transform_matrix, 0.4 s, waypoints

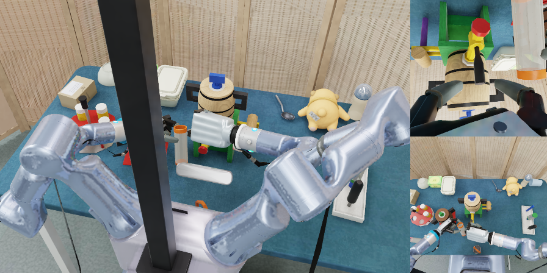R 328 15 249, 74 21 -64, -21 98 8, 38, tips 3 69 132, 5 130 139, -7 87 84, -25 86 81, -44 91 80. L 321 95 211, -14 -98 -13, 93 -8 -36, 37, tips 0 65 136, 1 124 145, 11 83 87, 29 84 82, 48 90 80. Camera -438 -171 1050, 67 17 -72, 24 -97 0
right matrix: -0.643 -0.206 0.738 0.328 -0.073 0.975 0.209 0.015 -0.762 0.081 -0.642 0.249; gripper: 0.038; thumb: 0.003 0.069 0.132; index: 0.005 0.130 0.139; middle: -0.007 0.087 0.084; ring: -0.025 0.086 0.081; little: -0.044 0.091 0.080
left matrix: -0.347 0.928 -0.136 0.321 0.172 -0.080 -0.982 0.095 -0.922 -0.365 -0.131 0.211; gripper: 0.037; thumb: 0.000 0.065 0.136; index: 0.001 0.124 0.145; middle: 0.011 0.083 0.087; ring: 0.029 0.084 0.082; little: 0.048 0.090 0.080

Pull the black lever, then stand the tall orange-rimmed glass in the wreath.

right matrix: -0.636 -0.218 0.740 0.333 -0.101 0.974 0.201 0.020 -0.765 0.053 -0.642 0.251; gripper: 0.036
left matrix: -0.176 0.984 -0.018 0.332 0.186 0.015 -0.982 0.086 -0.967 -0.176 -0.186 0.152; gripper: 0.021
